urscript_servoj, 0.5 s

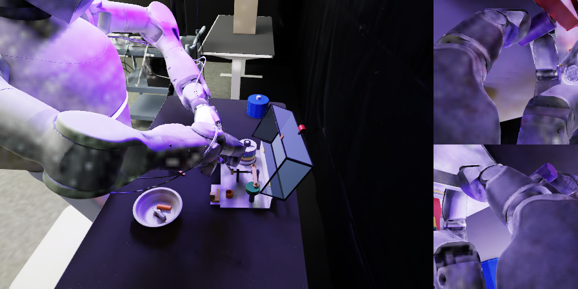R joints 84 -15 -23 74 -89 -2 -13, 455 94 50, -6 23 -97, -90 -42 -5, 1, tips -42 -87 189, -40 -97 192, -27 -77 97, -7 -80 92, 12 -87 82. L joints 74 -56 -20 94 -139 -30 2, 406 121 50, 29 -29 -91, 59 -69 41, 8, tips -43 82 186, -42 105 191, -27 81 97, -7 82 90, 12 88 79. Camera 516 -567 653, -10 77 -63, 99 13 0
servoj([1.4589, -0.2593, -0.4019, 1.2946, -1.5490, -0.0300, -0.2222]) # right
rq_move(252) # right
set_thumb([-0.042, -0.087, 0.189]) # right
set_index([-0.040, -0.097, 0.192]) # right
set_middle([-0.027, -0.077, 0.097]) # right
set_ring([-0.007, -0.080, 0.092]) # right
set_little([0.012, -0.087, 0.082]) # right
servoj([1.2987, -0.9708, -0.3513, 1.6365, -2.4227, -0.5211, 0.0275]) # left
rq_move(233) # left
set_thumb([-0.043, 0.082, 0.186]) # left
set_index([-0.042, 0.105, 0.191]) # left
set_middle([-0.027, 0.081, 0.097]) # left
set_ring([-0.007, 0.082, 0.090]) # left
set_little([0.012, 0.088, 0.079]) # left

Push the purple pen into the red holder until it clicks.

servoj([1.4589, -0.2591, -0.4023, 1.2937, -1.5495, -0.0303, -0.2229]) # right
rq_move(255) # right
servoj([1.3424, -0.9567, -0.4028, 1.6143, -2.3969, -0.5422, 0.0276]) # left
rq_move(255) # left
